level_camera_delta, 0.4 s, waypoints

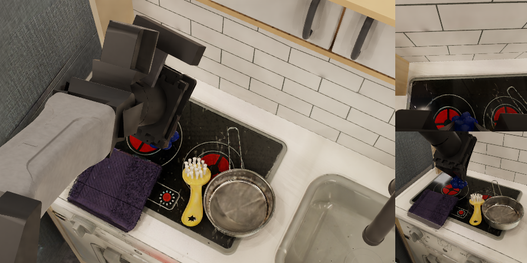R -52 775 396, 35 80 49, 84 -4 -54, 25. Camera 828, 0 89 45, 100 0 0

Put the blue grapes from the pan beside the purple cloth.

R499486518508498499475
